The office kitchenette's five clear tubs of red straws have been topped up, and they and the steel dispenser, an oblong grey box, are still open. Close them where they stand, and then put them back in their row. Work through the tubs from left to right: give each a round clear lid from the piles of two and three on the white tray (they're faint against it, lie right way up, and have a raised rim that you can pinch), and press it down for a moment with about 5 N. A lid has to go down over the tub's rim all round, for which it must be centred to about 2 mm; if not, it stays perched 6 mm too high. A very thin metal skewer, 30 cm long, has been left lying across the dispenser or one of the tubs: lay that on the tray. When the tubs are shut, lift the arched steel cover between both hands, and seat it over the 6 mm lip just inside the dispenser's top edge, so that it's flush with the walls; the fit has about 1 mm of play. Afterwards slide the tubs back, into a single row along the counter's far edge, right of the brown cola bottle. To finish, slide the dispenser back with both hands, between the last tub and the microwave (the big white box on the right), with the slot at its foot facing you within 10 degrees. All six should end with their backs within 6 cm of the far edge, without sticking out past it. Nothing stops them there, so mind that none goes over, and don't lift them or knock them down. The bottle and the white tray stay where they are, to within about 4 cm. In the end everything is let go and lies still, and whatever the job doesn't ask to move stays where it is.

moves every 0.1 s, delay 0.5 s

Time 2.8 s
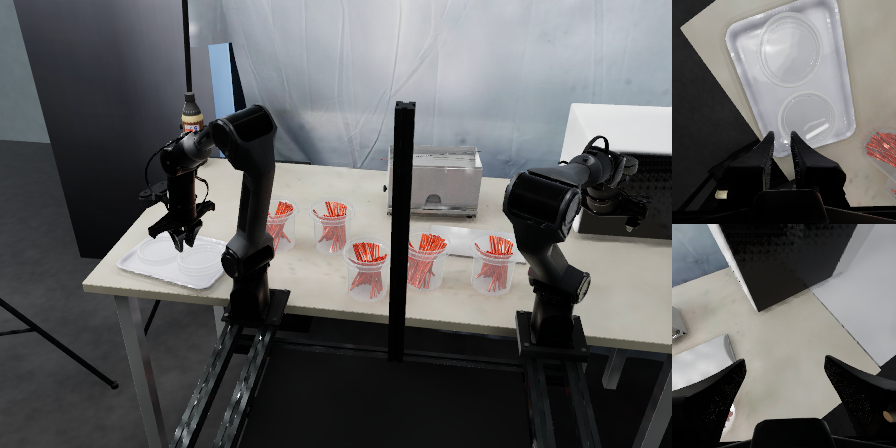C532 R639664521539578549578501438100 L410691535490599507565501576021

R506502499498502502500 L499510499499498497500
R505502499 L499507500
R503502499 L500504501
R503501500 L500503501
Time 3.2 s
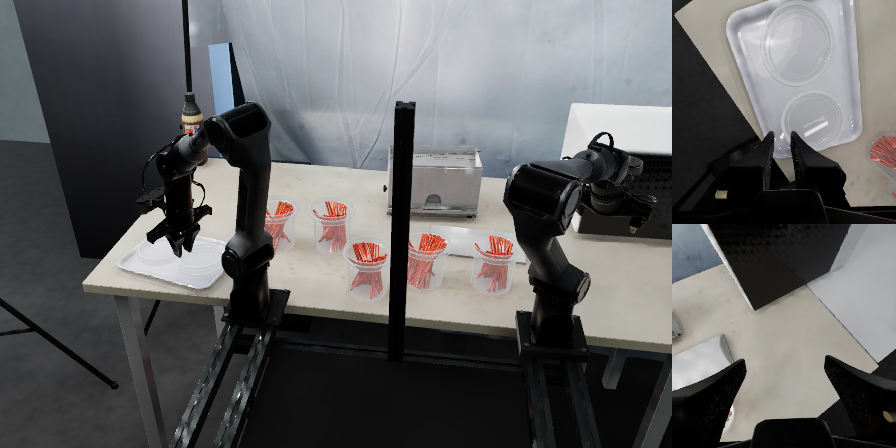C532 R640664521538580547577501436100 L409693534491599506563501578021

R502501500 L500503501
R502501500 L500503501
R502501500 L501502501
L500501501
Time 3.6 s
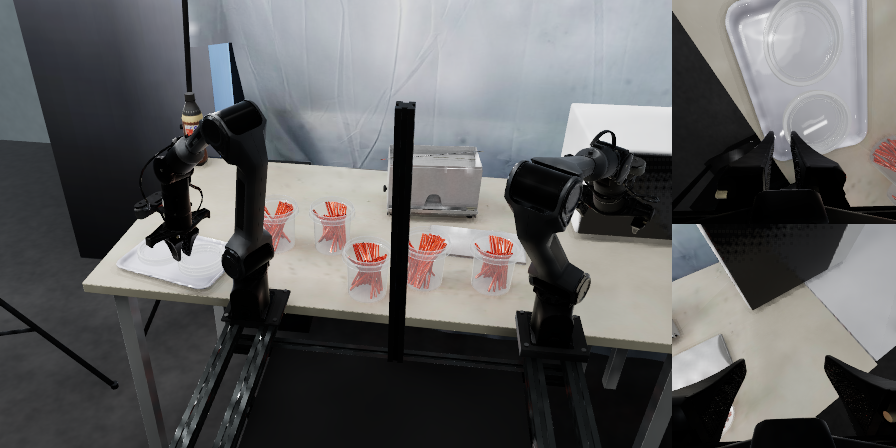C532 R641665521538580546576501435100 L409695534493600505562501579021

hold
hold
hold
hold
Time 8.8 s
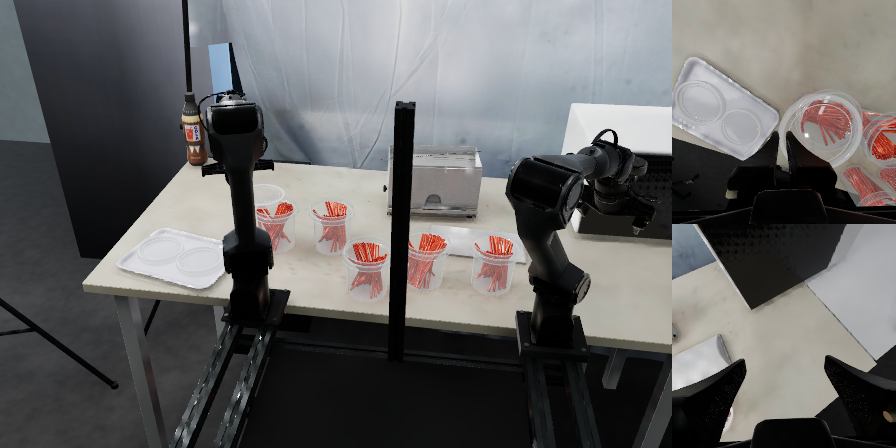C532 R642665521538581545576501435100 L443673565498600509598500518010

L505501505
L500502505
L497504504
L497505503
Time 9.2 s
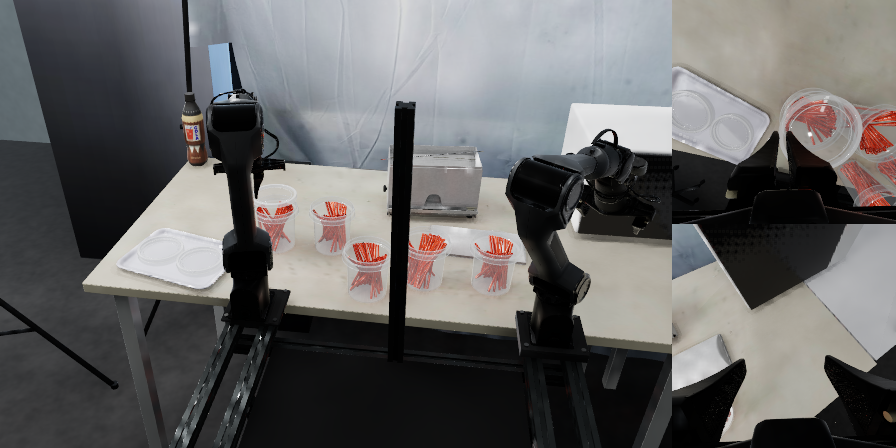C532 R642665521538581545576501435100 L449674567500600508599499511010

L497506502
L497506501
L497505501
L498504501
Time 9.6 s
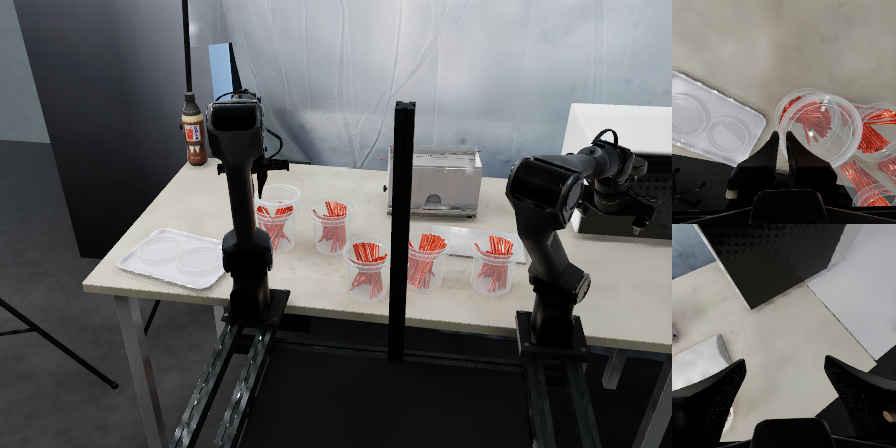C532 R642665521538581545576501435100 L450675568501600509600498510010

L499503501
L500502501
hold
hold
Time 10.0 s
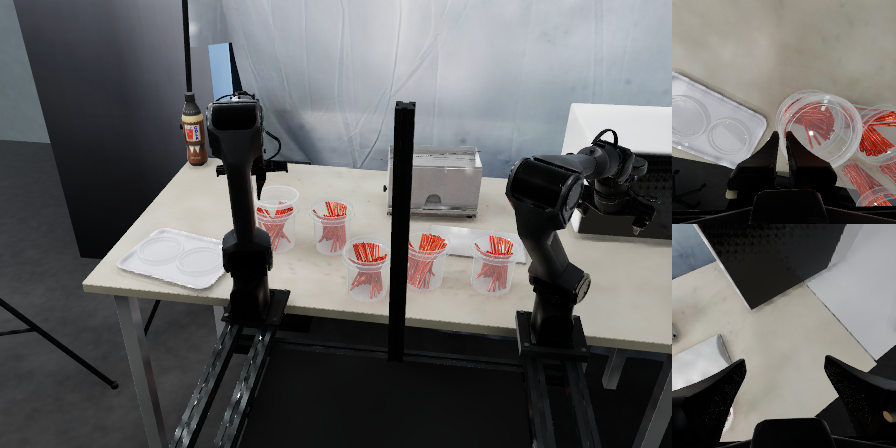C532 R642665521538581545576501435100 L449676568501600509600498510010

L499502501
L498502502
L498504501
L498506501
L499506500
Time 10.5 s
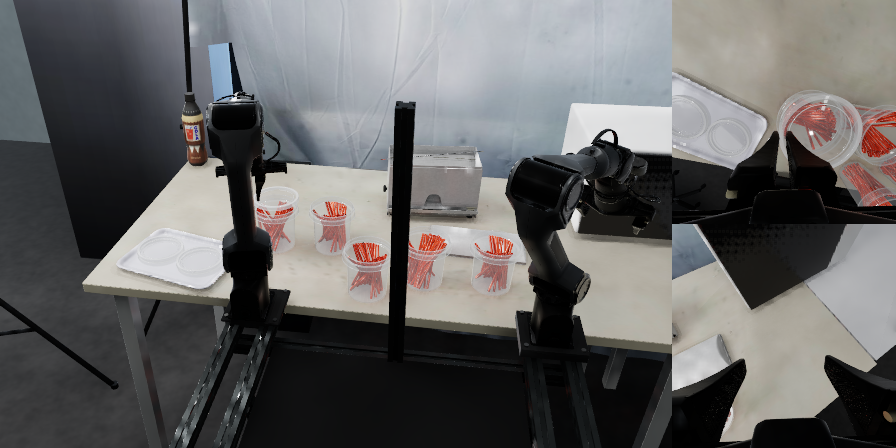C532 R642665521538581545576501435100 L448676568501600510600498510010

L500505500
L500505500
L500505501
L500505501
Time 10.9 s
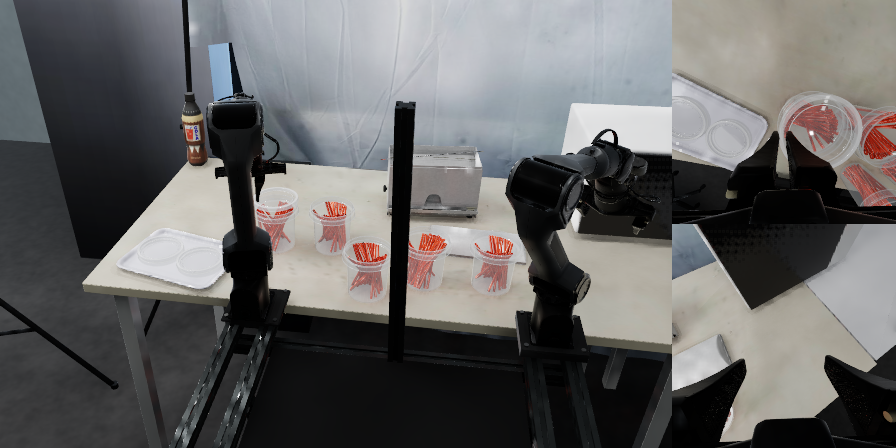C532 R642665521538581545576501435100 L448678568501600510600498510010

L500504501
L500502500
hold
hold
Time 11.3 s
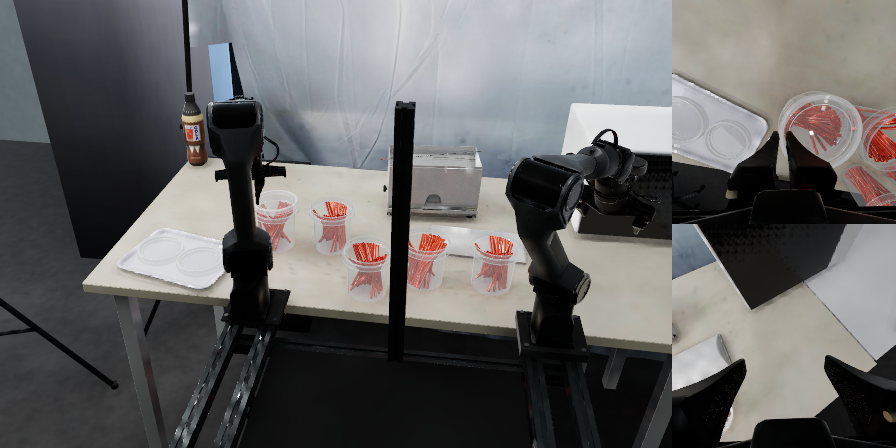C532 R642665521538581545576501435100 L448680568501600510600498510010

hold
L500499500500500500514
L500498500500500500511
L500493500500500500508
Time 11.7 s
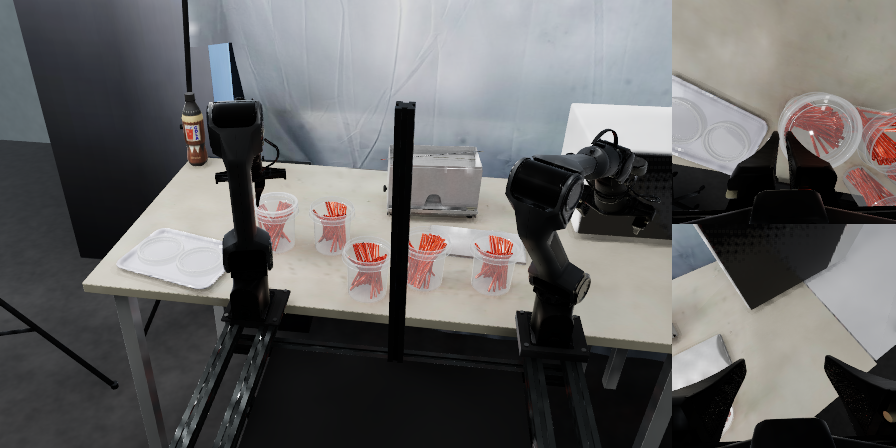C532 R642665521538581545576501435100 L448681568501600510600498510010

L500488500
L502485500
L505483500
L517487500
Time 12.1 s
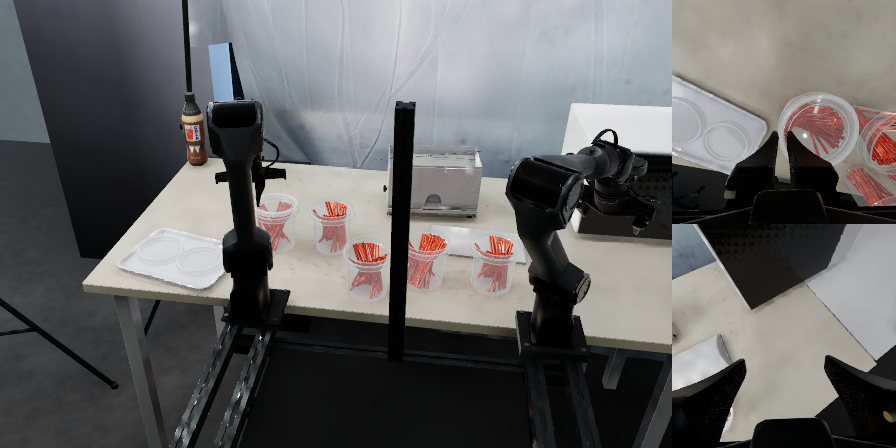C532 R642665521538581545576501435100 L448681568501600510600498510020

L527490502
L524492502
L521495502
L518498501
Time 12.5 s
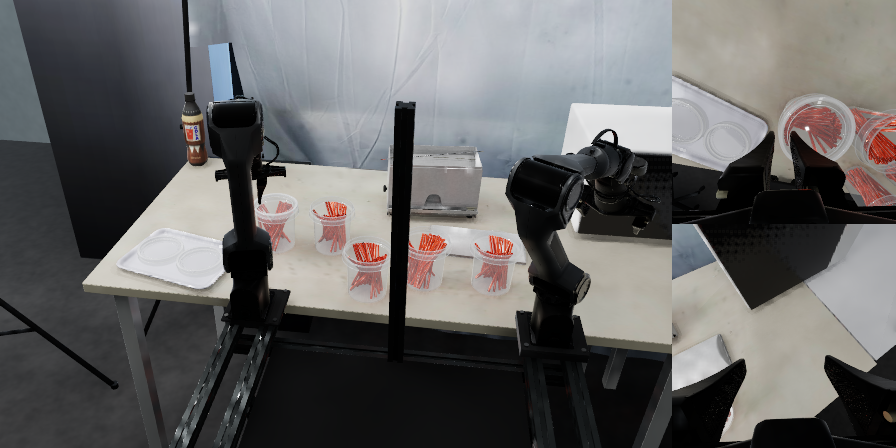C532 R642665521538581545576501435100 L448679569501600510600498510020

L518500501
L512500501
L506504500
L501507501
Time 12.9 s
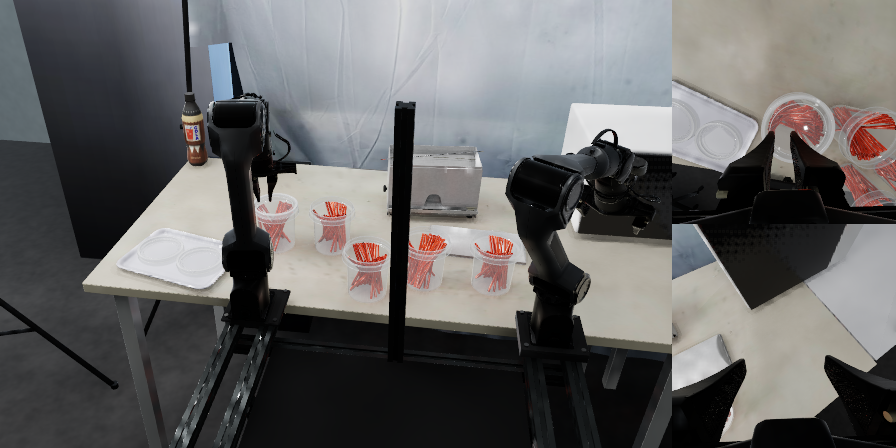C532 R642665521538581545576501435100 L455677570502600510600497509020

L500509501
L500508500
L500508500
L499508501
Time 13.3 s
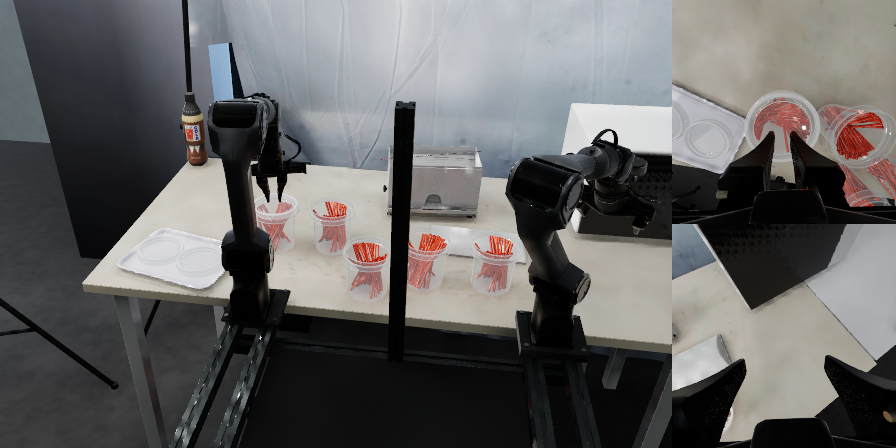C532 R642665521538581545576501435100 L460678569502600509599497510020

L499509501
L499506501
L499504500
L499504499
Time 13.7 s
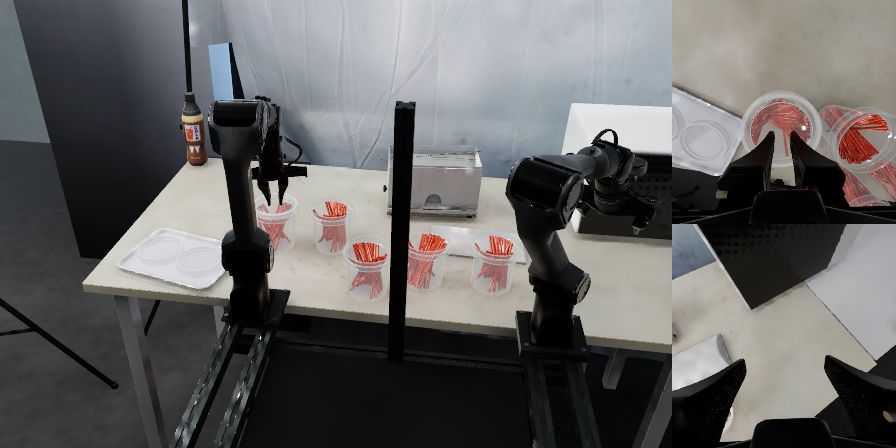C532 R642665521538581545576501435100 L460680569502600509599497510020

L499504499
L499504498
L499504498
L499504499
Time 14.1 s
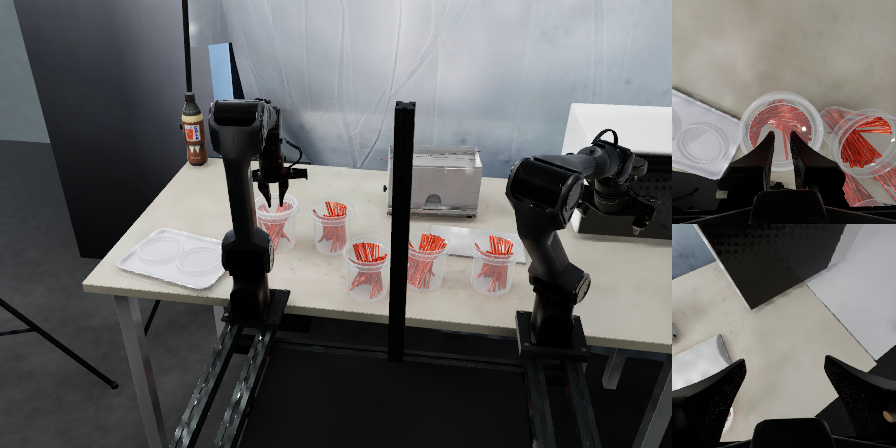C532 R642665521538581545576501435100 L460681570502599510599497510020

L499504498
L499504498
L499504498
L499504498
L499504498
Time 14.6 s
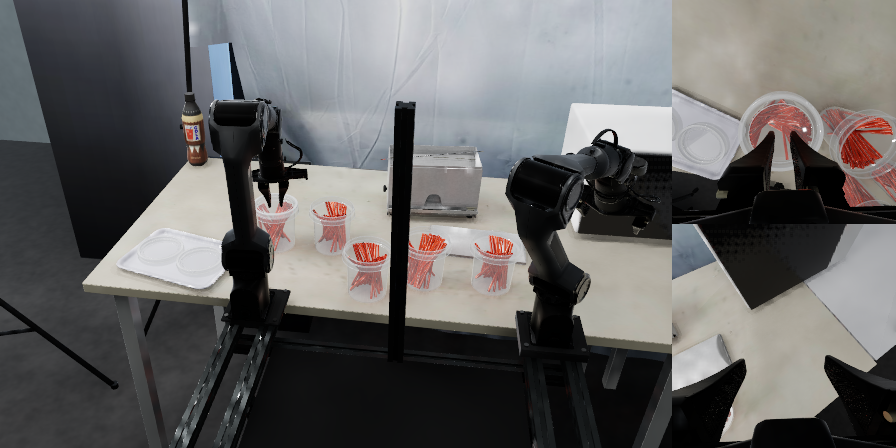C532 R642665521538581545576501435100 L460682570502599511599497510020

L497492498499505501500
L494481498499509502500
L483479496499508502500
L472479495499503502500
L463483494500496501500
L459486494501490501500
L458488493501487501500
L458490493501485501500
L458491492501484501500
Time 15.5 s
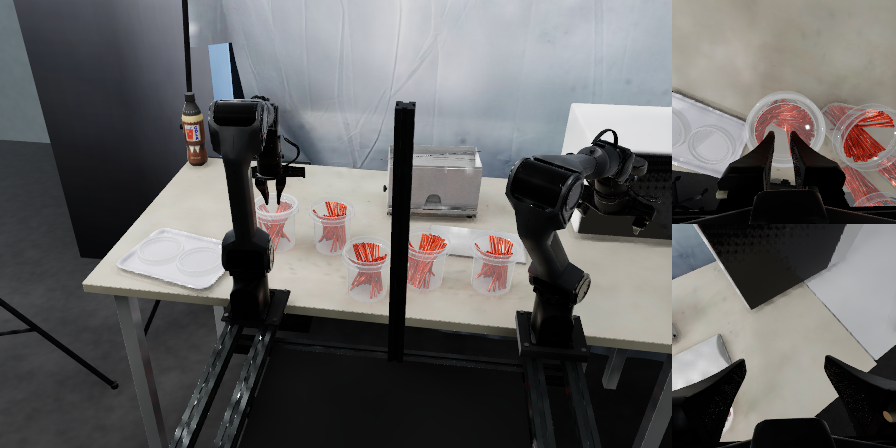C532 R642665521538581545576501435100 L456679570501600509600499504020

L458491492501484501500
L458491491501484501500
L458490491501484501500
L458491491500484500500
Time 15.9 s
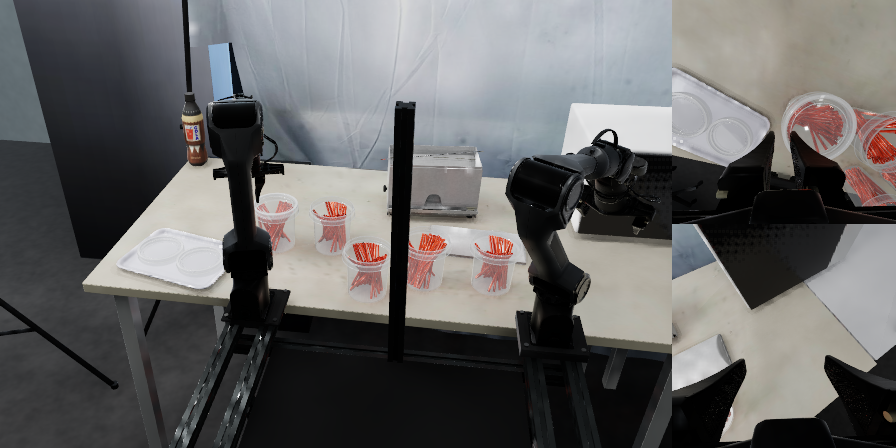C532 R642665521538581545576501435100 L443678568499600508598499518020

L458492490500485500500
L459495489499485500500
L459496488499485500500
L459499488499485500500
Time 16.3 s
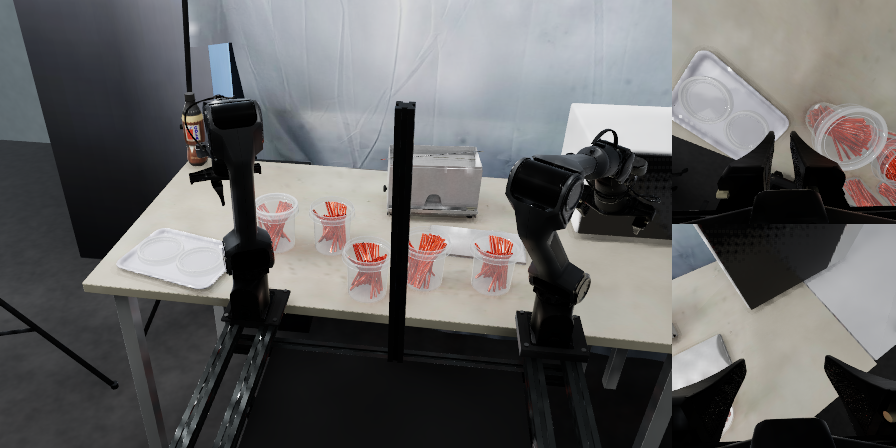C532 R642665521538581545576501435100 L429677565497600509593499536020

L460502487500486501500
L461507487500486501500
L462510488500487501500
L463514490501488501500
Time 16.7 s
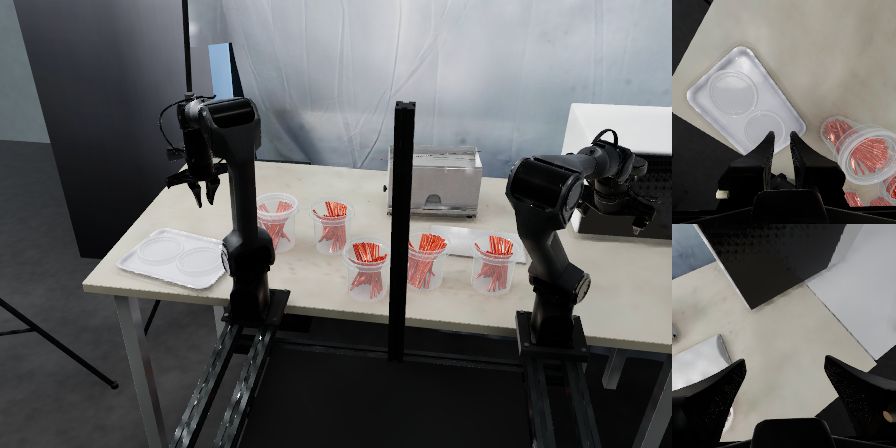C532 R642665521538581545576501435100 L416677562496600508585499553020

L463516491502488502500
L465518491502489502500
L467521491501489502500
L471522491501491502500
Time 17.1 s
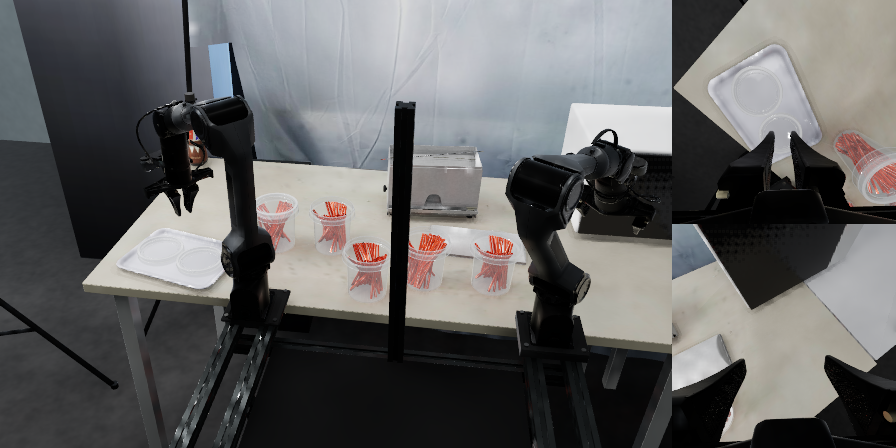C532 R642665521538581545576501435100 L404681556497600505575499566020

L475520492501492502500
L480516493501494501500
L486508495500496501500
L489506496500496501500
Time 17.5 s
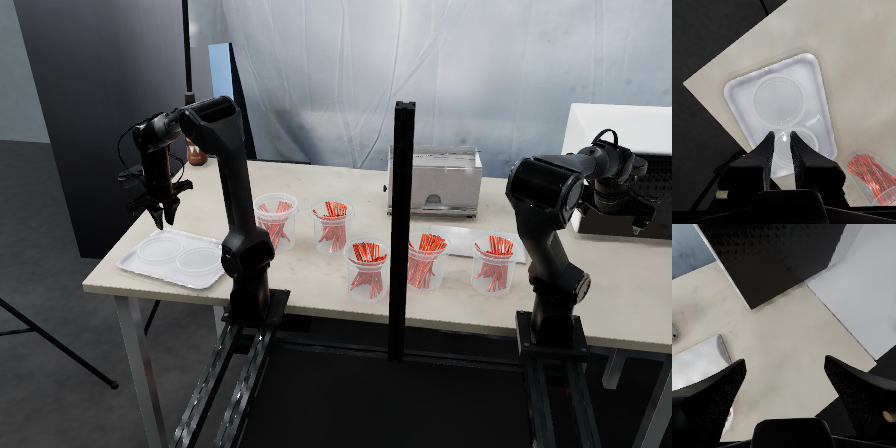C532 R642665521538581545576501435100 L393689553495600505566499575020

L489505497500496501500
L489505497501496501500
L489504497501497501500
L490502498501498501500
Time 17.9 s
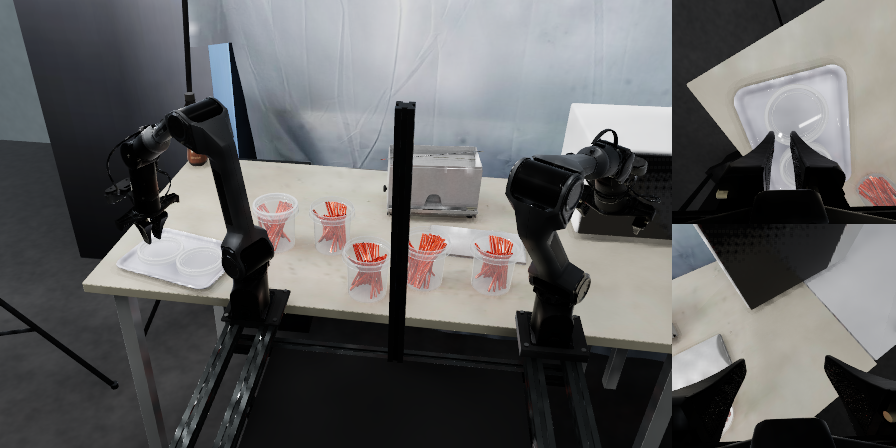C532 R642665521538581545576501435100 L387696550495600505560499580020

L491502498501498501500
L491502498
L491501499501498502500
L492499500
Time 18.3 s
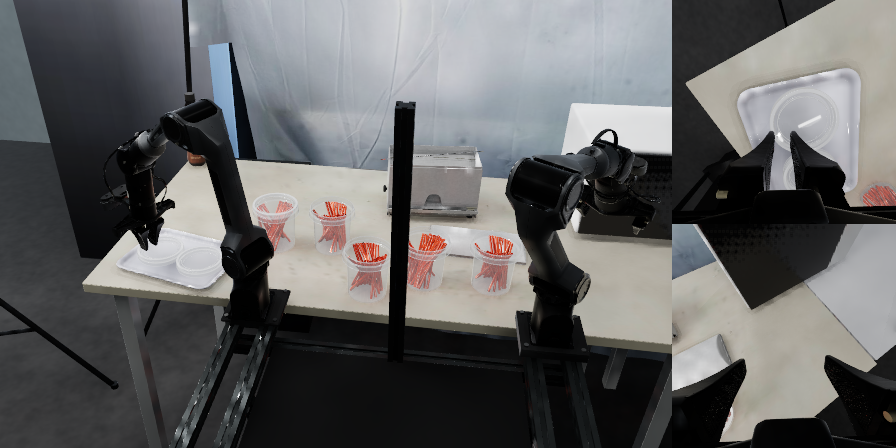C532 R642665521538581545576501435100 L385699549495600504558500582020

L494498500
L496497500
L496496500
L497496500
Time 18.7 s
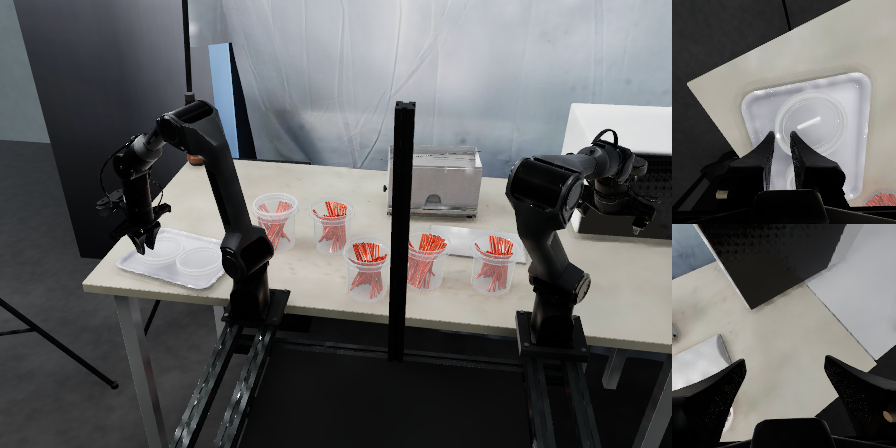C532 R642665521538581545576501435100 L383701548495600504556499583020

L497496500
L497496500
L497496500
L498496501
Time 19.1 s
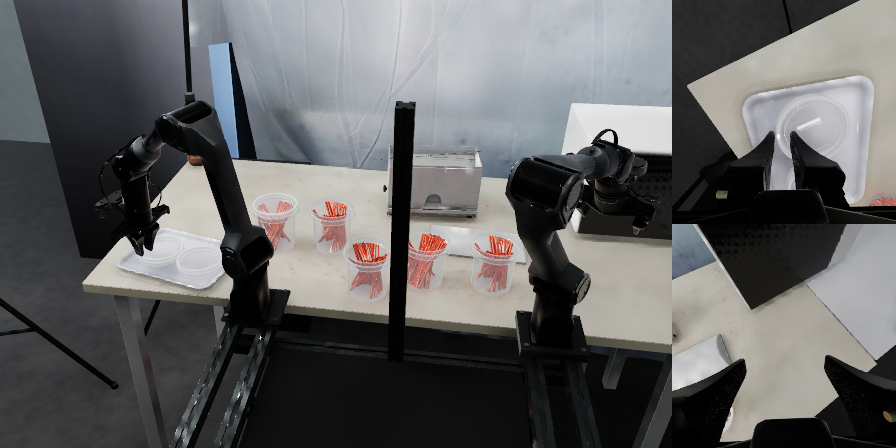C532 R642665521538581545576501435100 L382701548494600505555500583020

L498497501
L499497501
L500498500
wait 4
L501502499
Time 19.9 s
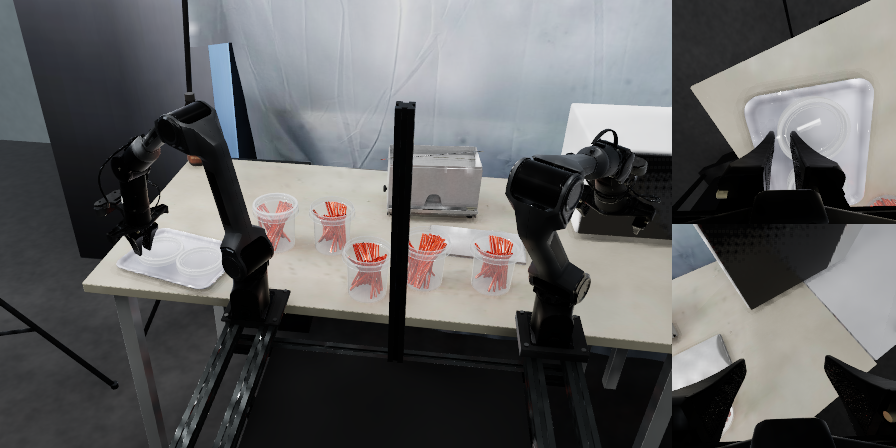C532 R642665521538581545576501435100 L381701548493600505555500583020

L502505497
L503506497
L503508496
L503509496500499500500
L502508497
L502509498
L501511498
L501511499
L501511499
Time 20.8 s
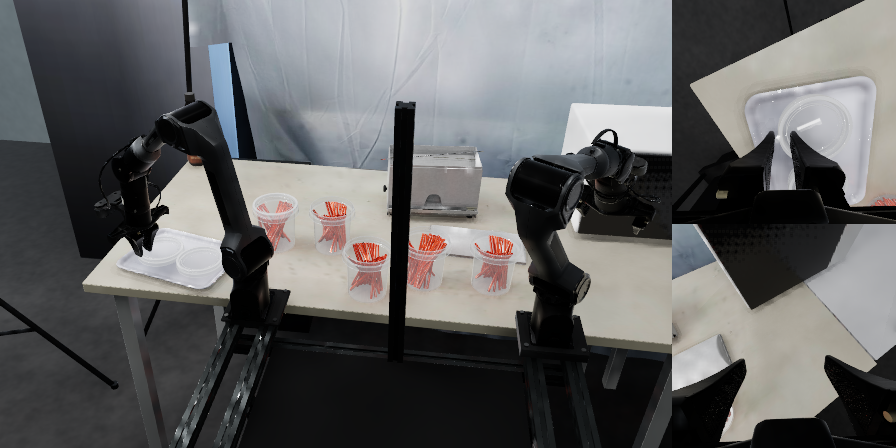C532 R642665521538581545576501435100 L382702547494600505555500584020

L502512499
L502513498
L502513498
L502512499
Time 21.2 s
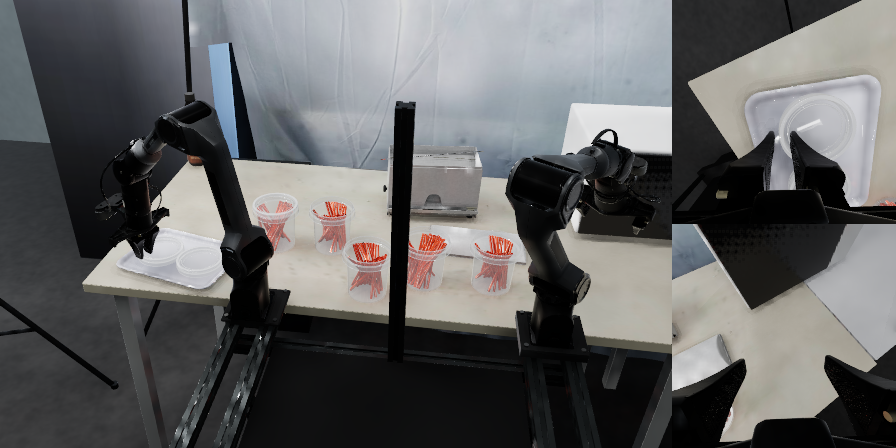C532 R642665521538581545576501435100 L382703547493600505554500584020

L502511499
L502509499
L503508499
L503508498
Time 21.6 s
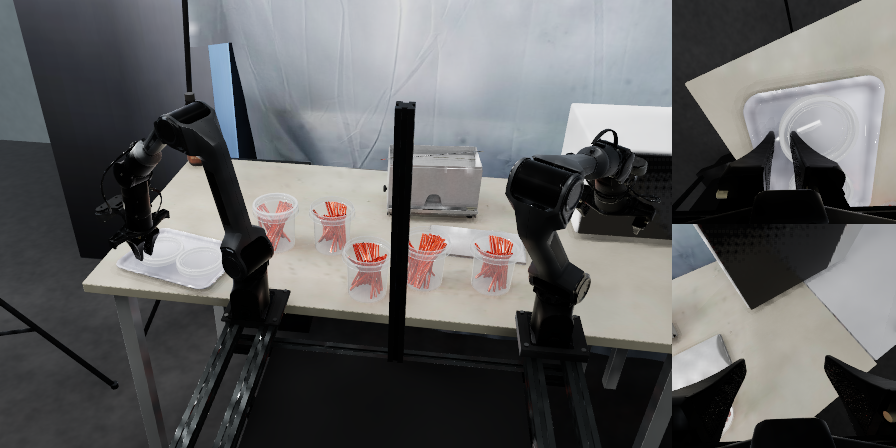C532 R642665521538581545576501435100 L382704547492600505554500584020

L503508498
L502507499
L500500500500500500500
hold
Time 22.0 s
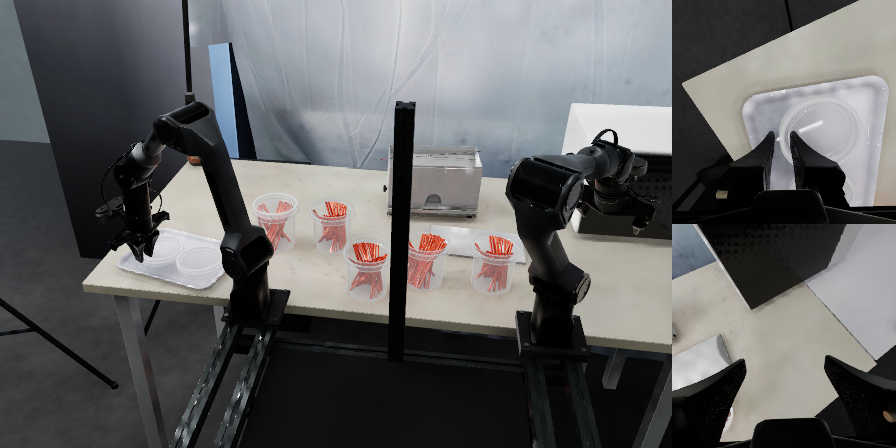C532 R642665521538581545576501435100 L382705547492600505554500584020

hold
L500499500
L500498500
L501497499
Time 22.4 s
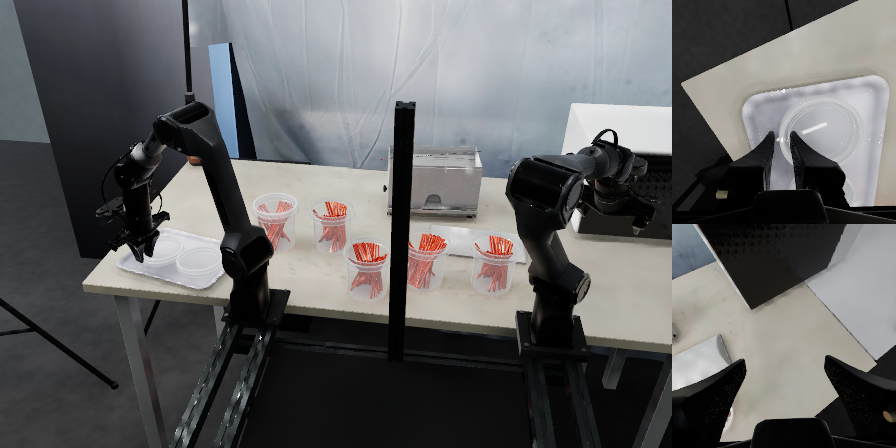C532 R642665521538581545576501435100 L382705547492600505554500584020

L501496499
L501496500
L501496499500500500480
L501496499500500500480
L501496499500500500490
L501496499500500500491
L503483501500501500491
L505470502
L511462506500504500491
L514459512500507500491
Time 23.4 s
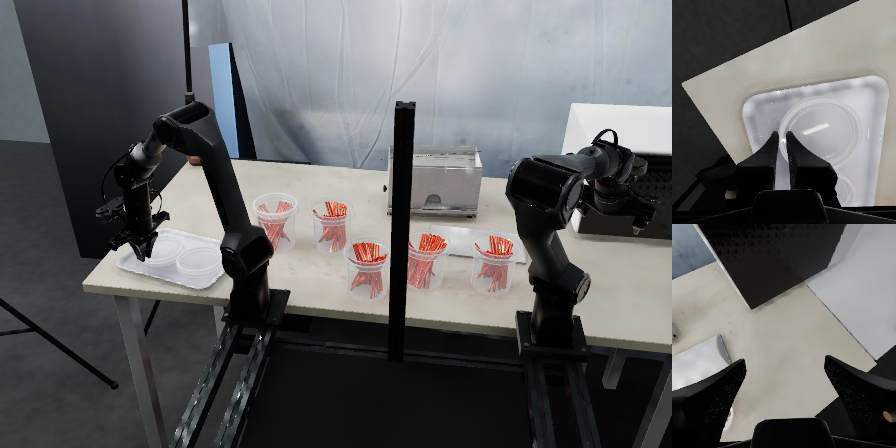C532 R642665521538581545576501435100 L382705547492600506554500584011

L517460515500508500491
L519460515501509500491
L521462515501509500491
L523463516501510500491
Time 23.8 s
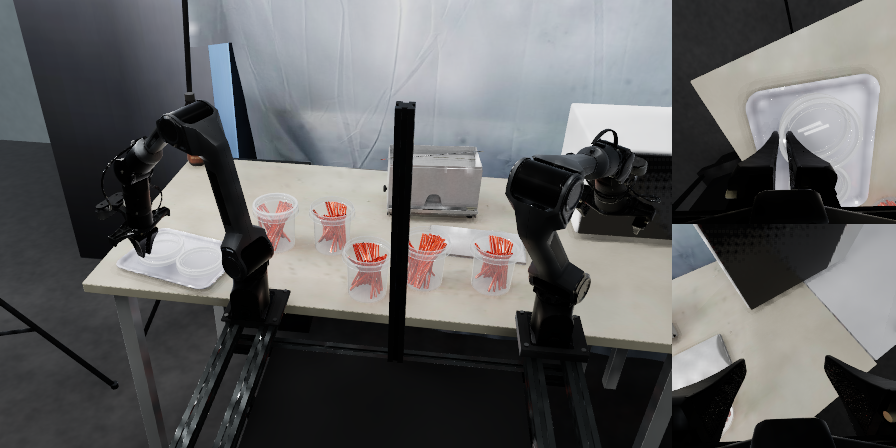C532 R642665521538581545576501435100 L384699547492600505555500583010

L526466517501511500491
L529468518501512500491
L532473519501513500491
L535476519501514500491
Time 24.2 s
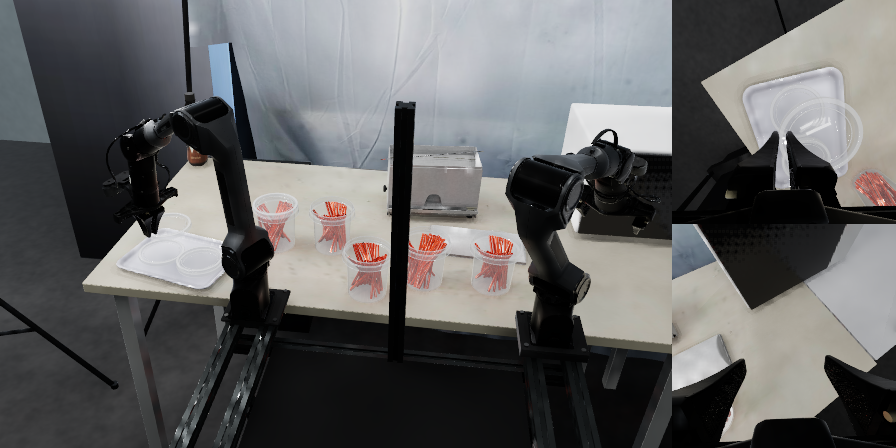C532 R642665521538581545576501435100 L389687550492600505562501579010

L537482519502515500491
L539486519502516499491
L540492519502516499491
L542496517501517499491
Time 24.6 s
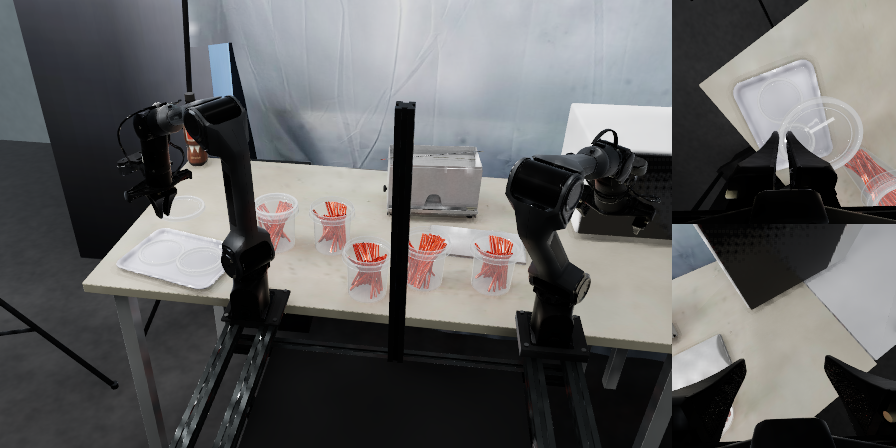C532 R642665521538581545576501435100 L398677555493600505571501570010

L543499515500517499491
L543499514500517499491
L544499512500517499491
L544499511500517499491
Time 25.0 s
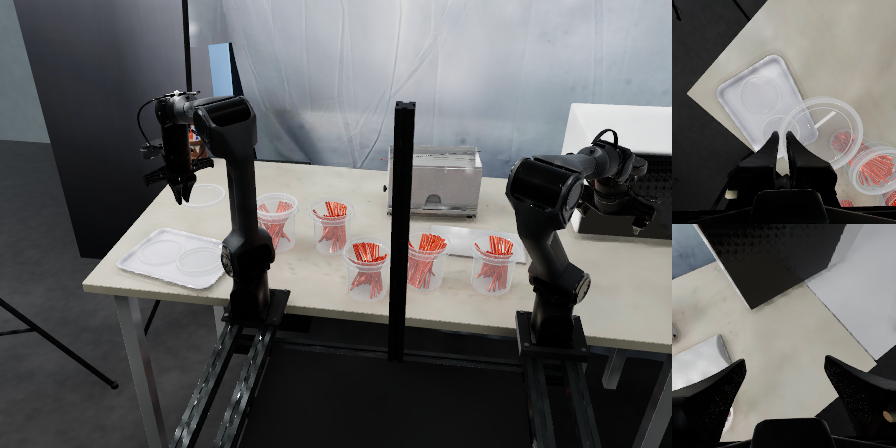C532 R642665521538581545576501435100 L410673561494599508582501558010

L544499510500517499491
L544498510500517499491
L545498508501517499491
L545498507501518499491
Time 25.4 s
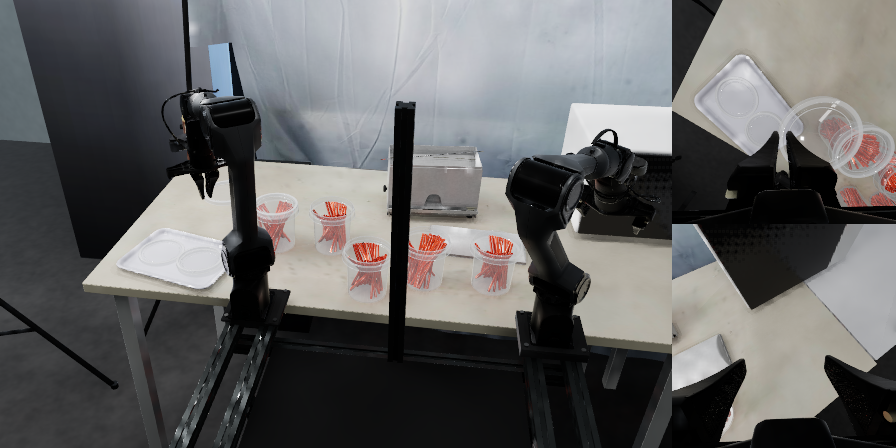C532 R642665521538581545576501435100 L423673566495600508591501542010

L545499506501518499491
L545499505500518499491
L546499504500517499491
L546499503500517499491
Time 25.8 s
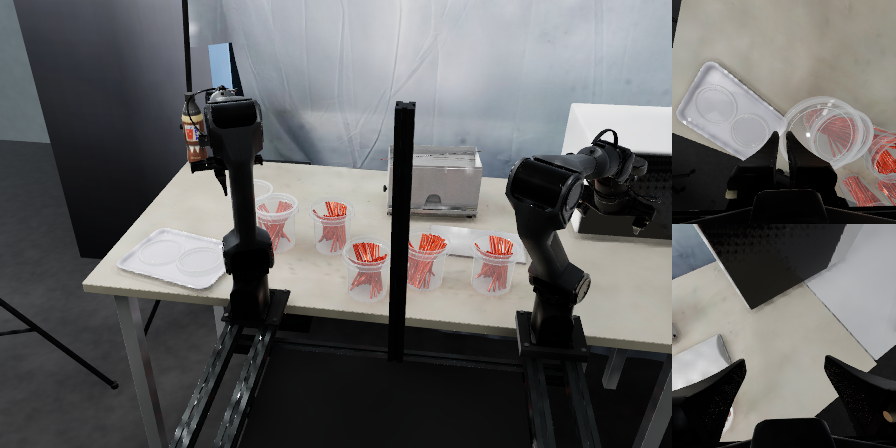C532 R642665521538581545576501435100 L437672569497600509597501524010

L545499503500517498491
L545498503500517498491
L546498503501517499491
L546499503501517499491
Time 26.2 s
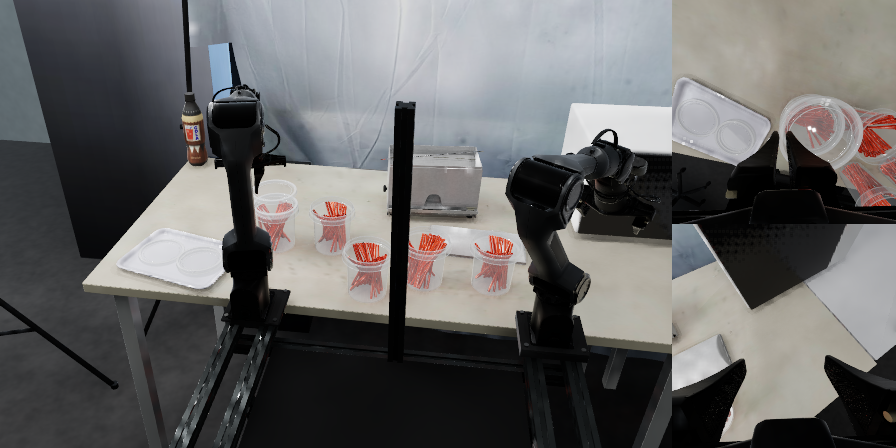C532 R642665521538581545576501435100 L451672570498600509600501504010

L545500502500516499491
L541500502500514499491
L532500502500511498491
L527502502500508498491
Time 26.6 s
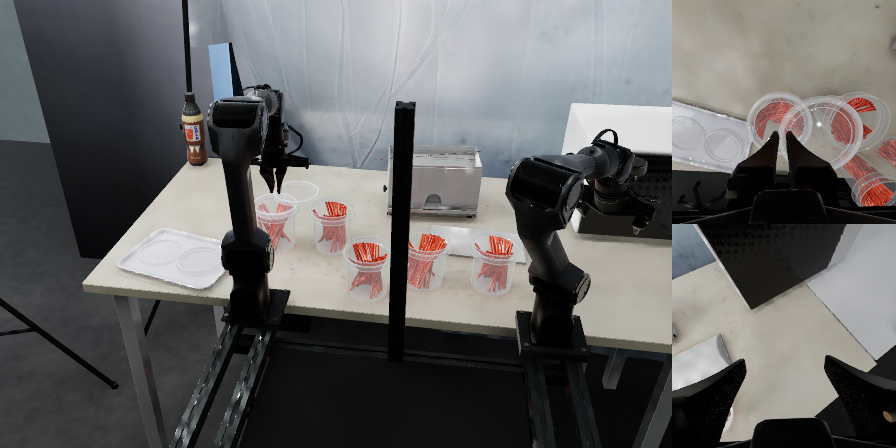C532 R642665521538581545576501435100 L465672571501600510599501486010

L524503502499506498491
L523504502499505498491
L521503503500504498491
L516502503501503498491
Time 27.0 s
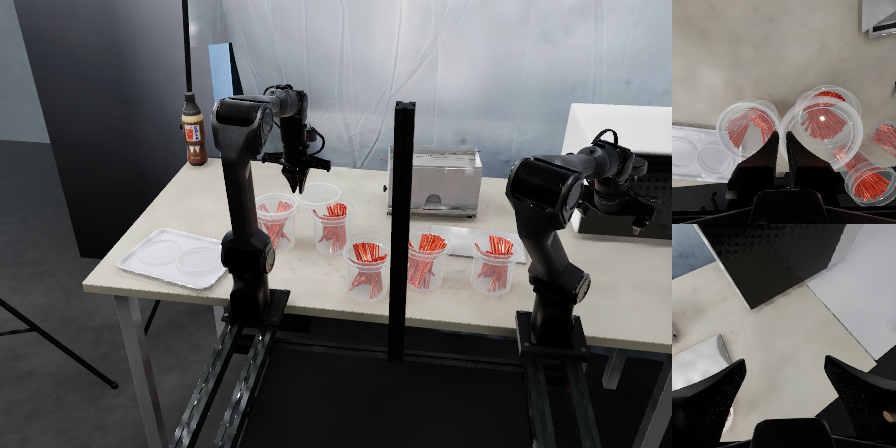C532 R642665521538581545576501435100 L477672570502600509596501470010

L510503505
L504504507
L502505507
L501507506
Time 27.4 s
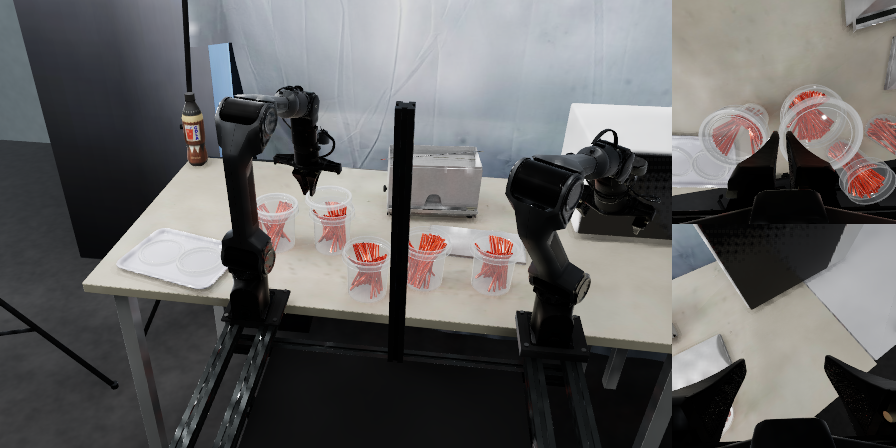C532 R642665521538581545576501435100 L483674569503600507593500464010

L500507504
L501507504
L501506504
L502505504
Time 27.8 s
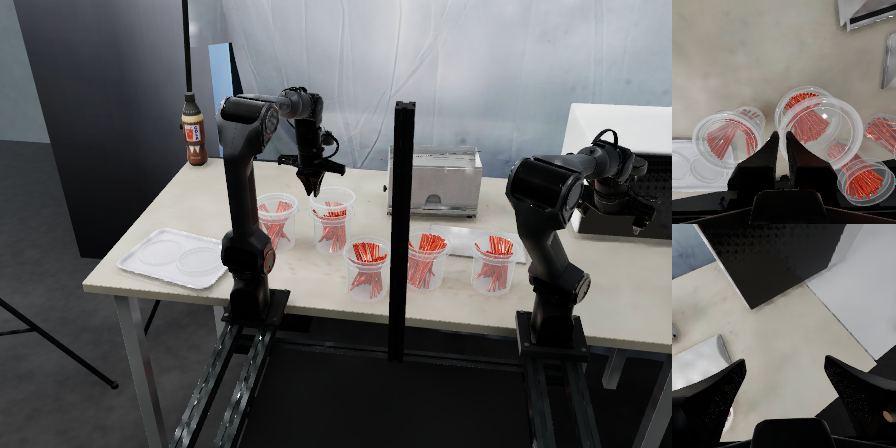C532 R642665521538581545576501435100 L484674570504600509593500464010

L502504503
L503503503
L503503503
L503503503
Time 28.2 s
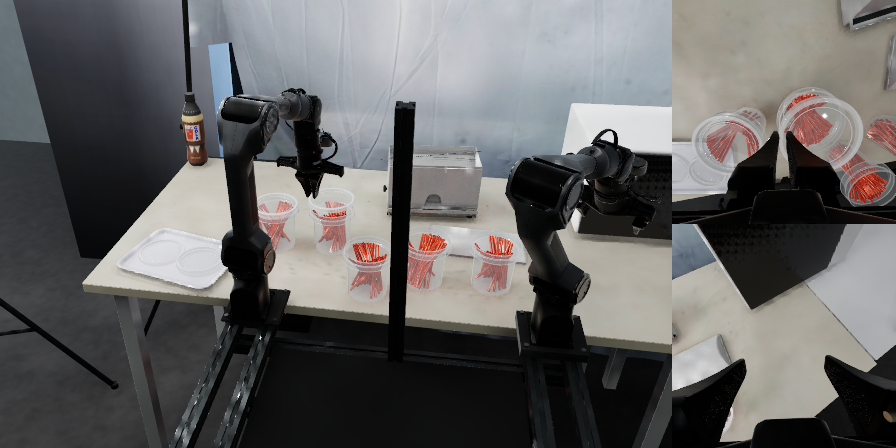C532 R642665521538581545576501435100 L483676571504600509593499464010

L503503503
L503502502
L502501501
hold
hold
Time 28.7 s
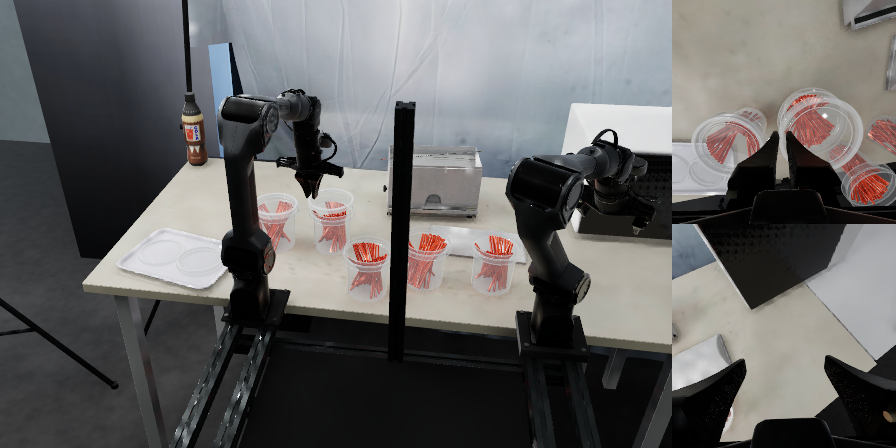C532 R642665521538581545576501435100 L483676571504600508593499464010

hold
L500501502
L500502505
L499503505
